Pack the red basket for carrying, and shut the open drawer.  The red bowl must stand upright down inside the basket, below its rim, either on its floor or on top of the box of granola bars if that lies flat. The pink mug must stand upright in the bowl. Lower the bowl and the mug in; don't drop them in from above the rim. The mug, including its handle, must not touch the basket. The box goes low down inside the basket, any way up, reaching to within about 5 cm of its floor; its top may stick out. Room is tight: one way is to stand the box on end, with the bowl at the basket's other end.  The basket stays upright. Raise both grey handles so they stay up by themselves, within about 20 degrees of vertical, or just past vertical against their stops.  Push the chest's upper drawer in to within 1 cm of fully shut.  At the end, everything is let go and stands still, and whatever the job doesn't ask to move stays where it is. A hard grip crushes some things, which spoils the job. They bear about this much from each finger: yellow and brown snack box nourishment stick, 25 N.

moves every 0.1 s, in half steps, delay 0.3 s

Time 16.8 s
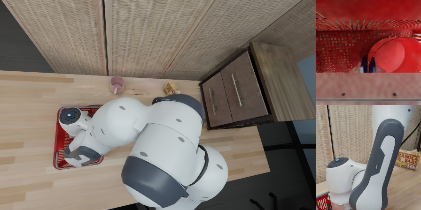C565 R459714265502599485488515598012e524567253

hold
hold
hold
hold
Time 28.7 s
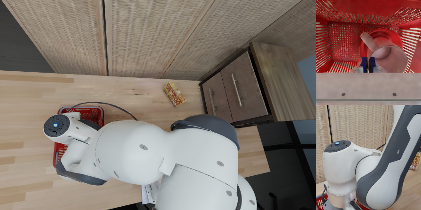C565 R457695261501600496481504598012e532556238

hold
hold
hold
hold
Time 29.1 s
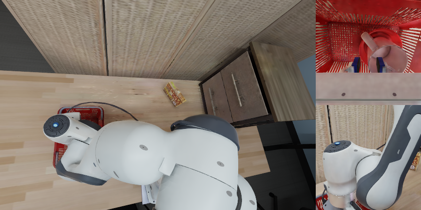C565 R457695261501600496481504598035e534555236

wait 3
R500468500
R500434500
R503400502
R506394502
R518414520499502502526
R528430536499506504527
R552462569505514511514
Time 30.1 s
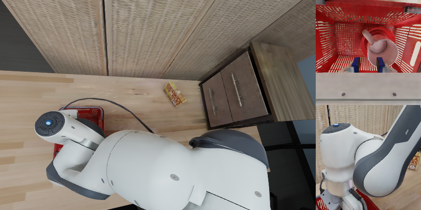C565 R457678261501600496481504598035e542551228

R565482589506518516500
R578500602509520518500
R579504605508520520500
R577502606509520518500
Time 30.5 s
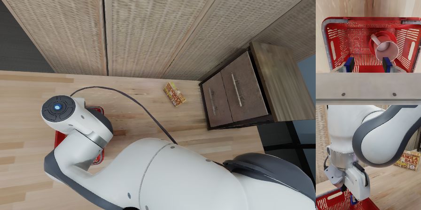C565 R466667274493600500491500600061e552548221

R577502606508520517500
R578500602508520517500
R577502599508518520500
R583506588509518518500
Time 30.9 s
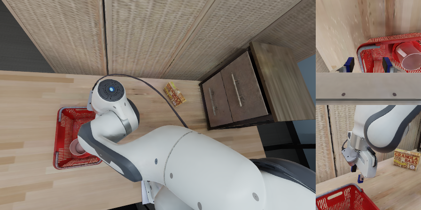C565 R483668297480598508508493599061e557547222

R584508582508520517500
R589508568508520517500
R591508562508520520500
R596510551509520518500
